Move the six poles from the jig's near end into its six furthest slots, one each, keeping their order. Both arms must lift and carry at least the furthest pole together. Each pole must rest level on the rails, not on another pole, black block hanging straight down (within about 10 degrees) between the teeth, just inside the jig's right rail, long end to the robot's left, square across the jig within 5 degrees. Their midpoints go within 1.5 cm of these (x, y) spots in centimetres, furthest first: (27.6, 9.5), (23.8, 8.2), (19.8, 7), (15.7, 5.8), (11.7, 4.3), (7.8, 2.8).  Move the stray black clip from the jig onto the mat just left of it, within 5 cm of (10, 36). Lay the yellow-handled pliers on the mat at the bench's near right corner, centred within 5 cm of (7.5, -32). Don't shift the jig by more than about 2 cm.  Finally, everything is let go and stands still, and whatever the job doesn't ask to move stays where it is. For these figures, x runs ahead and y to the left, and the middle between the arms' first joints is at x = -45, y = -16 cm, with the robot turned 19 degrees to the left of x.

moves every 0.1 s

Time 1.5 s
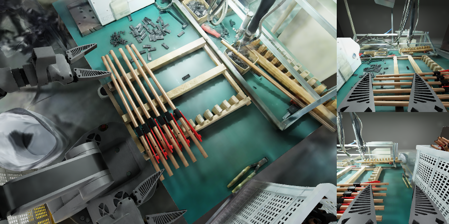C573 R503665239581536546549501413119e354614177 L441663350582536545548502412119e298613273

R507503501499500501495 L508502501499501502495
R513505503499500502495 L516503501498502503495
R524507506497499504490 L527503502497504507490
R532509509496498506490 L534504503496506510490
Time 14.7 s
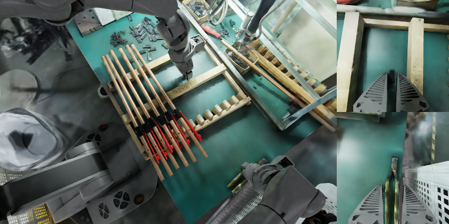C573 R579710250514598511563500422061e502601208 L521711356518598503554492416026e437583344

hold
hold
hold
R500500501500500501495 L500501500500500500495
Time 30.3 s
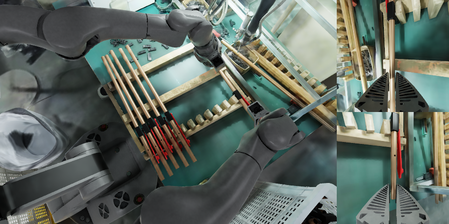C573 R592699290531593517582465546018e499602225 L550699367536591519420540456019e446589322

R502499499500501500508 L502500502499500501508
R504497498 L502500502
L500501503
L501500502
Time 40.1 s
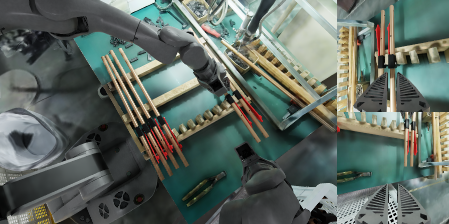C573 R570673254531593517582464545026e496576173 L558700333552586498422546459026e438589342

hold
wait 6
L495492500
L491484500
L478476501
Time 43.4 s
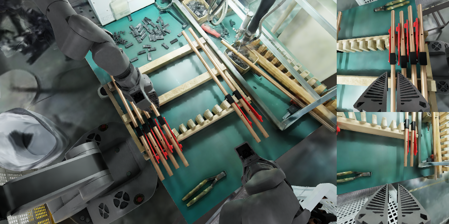C573 R570673254531593517582464545026e496576173 L484692312528595486414519452026e403585372

L506513494496500506500
L509513494497501504500
L510511496
L506509497
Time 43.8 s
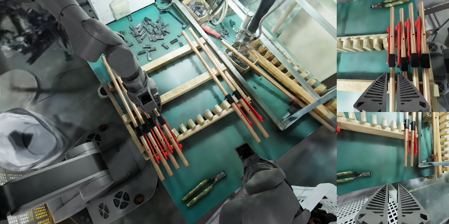C573 R570673254531593517582464545026e496576173 L486697310523596483413513452026e407586371

L504507498e506496497
L504506499503500494500e500500500
L507502499506500488500
L500503498504500493495
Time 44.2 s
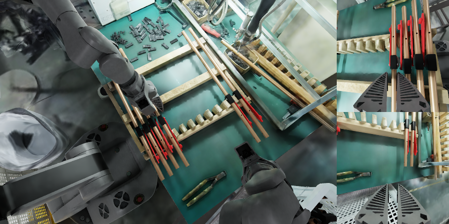C573 R570673254531593517582464545026e496576173 L488699310532594488415523453025e407587371

L496504498501500499495
L499501500500500500491
L500500500500500500491
L500500500500500500491
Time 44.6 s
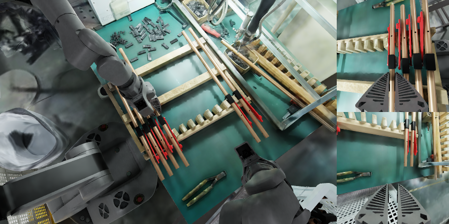C573 R570673254531593517582464545026e496576173 L487700310532594488415523453015e406588371

L500500500500500500493
L500500500500500500495
L500500500500500500495
L500492500500500500506
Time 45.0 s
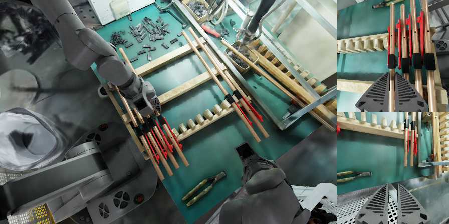C573 R570673254531593517582464545026e496576173 L487699310532594488415523453015e406588371

L500484500
L507470502
L512462504
L532471510e515469493
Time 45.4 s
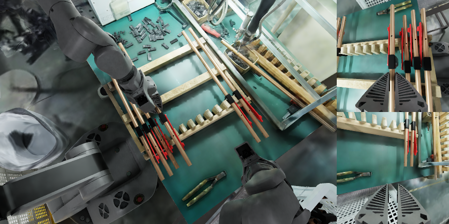C573 R570673254531593517582464545026e496576173 L490690311531594488415522453015e408582370

L548484515501500499500e524473487
L565488517501501497500
L569493517501501497500
L569496516501501497500
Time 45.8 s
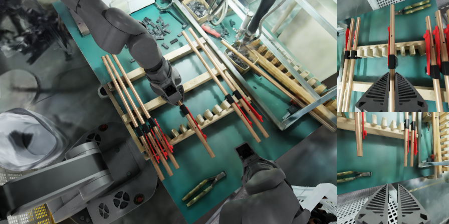C573 R570673254531593517582464545026e496576173 L510687317532594489415523453015e417575365

L569496516501501497500
L566497515
L565498515
L555498511501501498500e531509463
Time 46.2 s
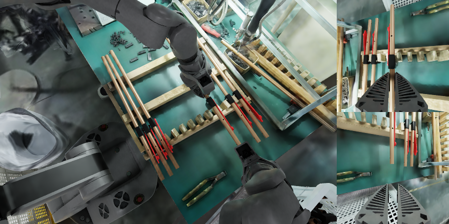C573 R570673254531593517582464545026e496576173 L538687325535593490416526453015e432575350

L544499508e526511465
L526503503
L518502501
L509500499
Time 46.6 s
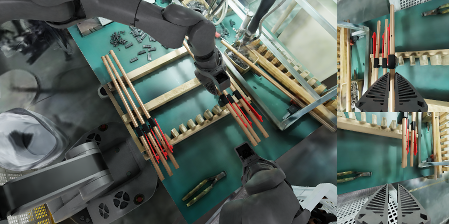C573 R570673254531593517582464545026e496576173 L549687327535593490416527453015e439578341

L503500499
hold
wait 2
L500503502
L500505503501501499500
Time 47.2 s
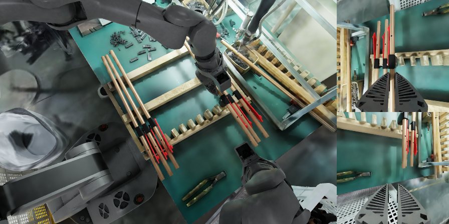C573 R570673254531593517582464545026e496576173 L549687327535593490416527454015e439578340

L500511503
L501515502
L500521501
L501523500
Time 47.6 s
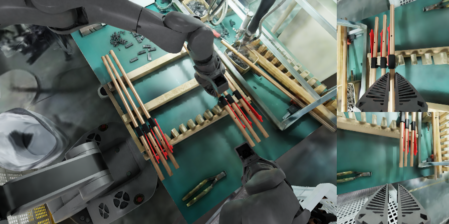C573 R570673254531593517582464545026e496576173 L549694328536593490416528454015e440582339

L500520500
L500515500
L501510500
L501506500
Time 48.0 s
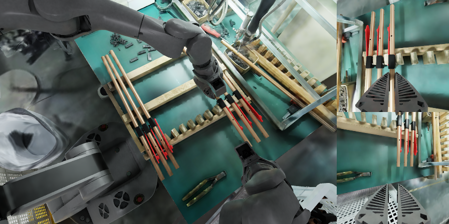C573 R570673254531593517582464545026e496576173 L549699328536593490416528454015e440585338

L501503500500500500514
L501501501501500500511
L501500501501501500507
hold
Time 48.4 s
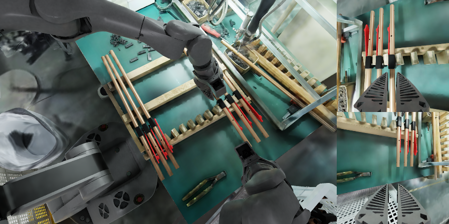C573 R570673254531593517582464545026e496576173 L549700328536593490415528454025e441586337

hold
hold
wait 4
L497492501
L494484501
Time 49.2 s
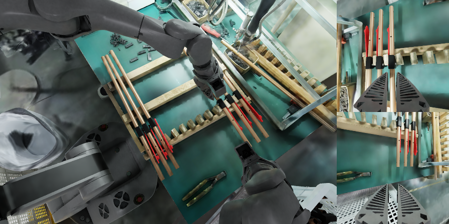C573 R570673254531593517582464545026e496576173 L548698327536593490415528456025e440584339

L481478501499499500500
L470475498498498501500
L452483495497498504500
L441492490496499507500
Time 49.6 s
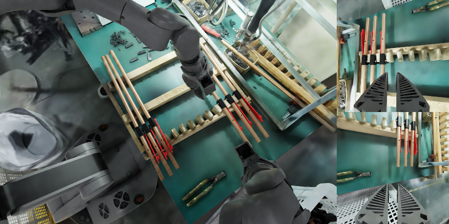C573 R570673254531593517582464545026e496576173 L537691325534593488414525455025e432579350

L434497487495499509500
L434497486495498510500e472501527
L433497485494498511500e473504524
L430503484494498512500
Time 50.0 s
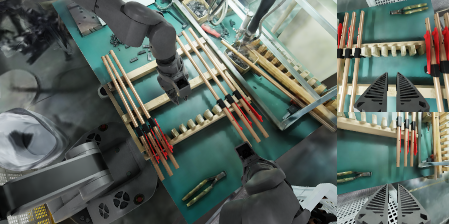C573 R570673254531593517582464545026e496576173 L512689319521596482413510453025e422578361

L431503484494498512500
L433502484495499511500
L444504487496499508500
L454505490497499506500e478508513
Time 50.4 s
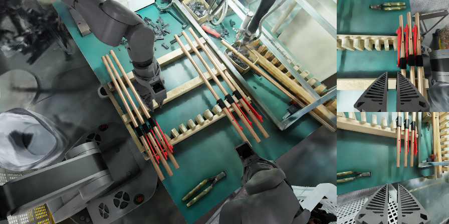C573 R570673254531593517582464545026e496576173 L485690312507597475413494452025e412578368

L468505494498499503500
L477506495
L488504498
L494502499
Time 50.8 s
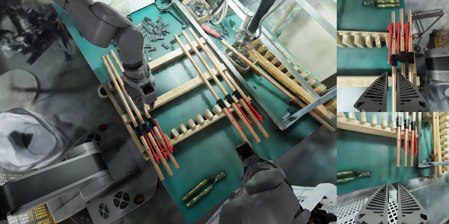C573 R570673254531593517582464545026e496576173 L478692310506596474413492452025e408580370

L497500500
L498500500
L498500499
hold
hold
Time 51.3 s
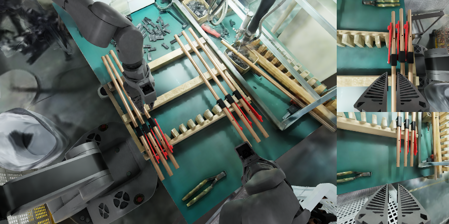C573 R570673254531593517582464545026e496576173 L478692310506596474413492451025e408581370

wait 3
L500507497500500501500
L499515495499500502500
L499517494
L501515495
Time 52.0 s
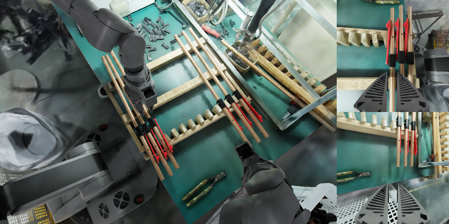C573 R570673254531593517582464545026e496576173 L477696309504596473414489451025e409583370

L502511497
L502508498
L505504500504502492500e493500503
L506503502508503485500e483502508
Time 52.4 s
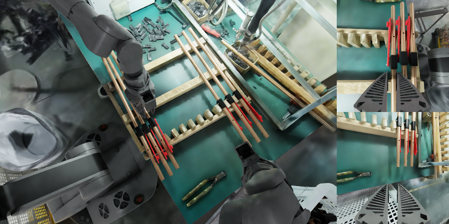C573 R570673254531593517582464545026e496576173 L479699308511597476412498452025e408585370

L503501502509504482500
L502502503509503482500
L502502503509503482500
L501503503509503483500
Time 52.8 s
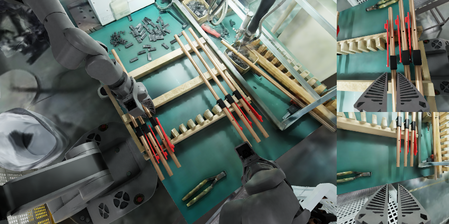C573 R570673254531593517582464545026e496576173 L481699309532594486413523457025e401589373

L501503502509503483500
L501503502509503483500e488515502
L499502500505502490495e494507501
L500499500502501497495
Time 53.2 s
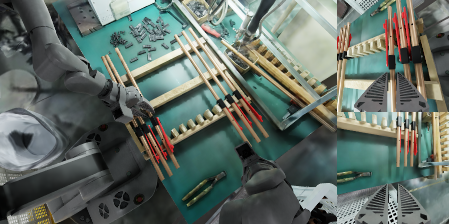C573 R570673254531593517582464545026e496576173 L481700309550586494419545464022e396594374

L501500501500500500491
L502499501500500499491
L502499500500500499492
L502499500500501500493
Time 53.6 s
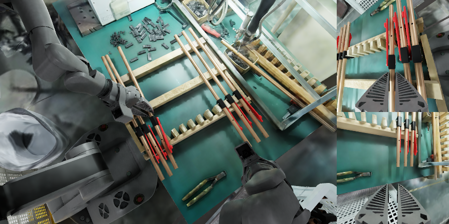C573 R570673254531593517582464545026e496576173 L481700310551586495419545464016e396594374

L501499499500501500495
L501499500500500500495
L501492500500500499506
L499485500
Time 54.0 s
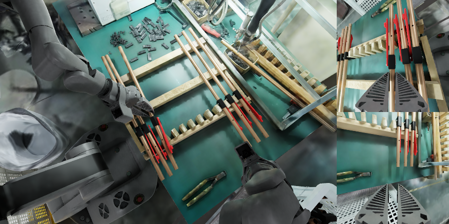C573 R570673254531593517582464545026e496576173 L482698309551586494419546464016e396593374

L504473502
L509464504
L527472507500499503500
L541485510498499505500e529471492
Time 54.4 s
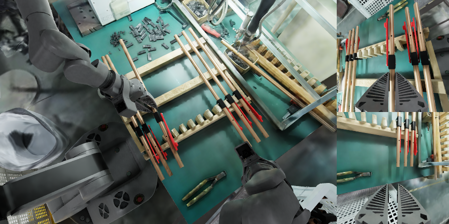C573 R570673254531593517582464545026e496576173 L486688311549587494418544463016e398587374

L557492512496498507500e538470486
L566492514496498508500
L568494514495497510500
L568496513495497510500
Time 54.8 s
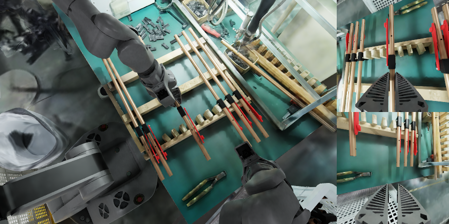C573 R570673254531593517582464545026e496576173 L511688317535593489414528457016e416577365

L567496512495498509500
L562496510496498508500
L539496505498499505500
L529497502499500503500
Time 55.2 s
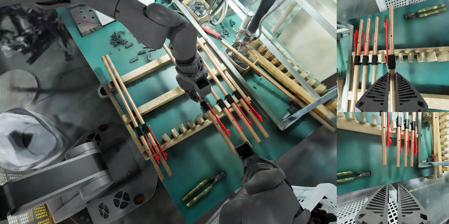C573 R570673254531593517582464545026e496576173 L530687320527595486414517453016e431574351

L530499505498500503500e525507465
L527498504e522508468
L516501499499500502500
L507501499
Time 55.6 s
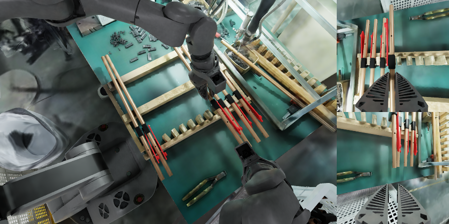C573 R570673254531593517582464545026e496576173 L539687322524596484413514452016e439576340

L503500500
hold
hold
hold
L499502502499502502500
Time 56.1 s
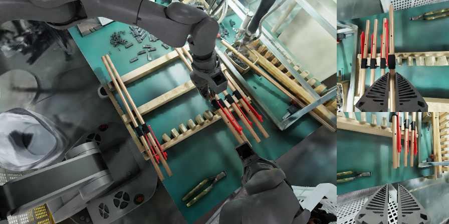C573 R570673254531593517582464545026e496576173 L540687322524596484413513452016e440576338

L500504503497503504500
L501509501498502503500
L501514498
L499520498
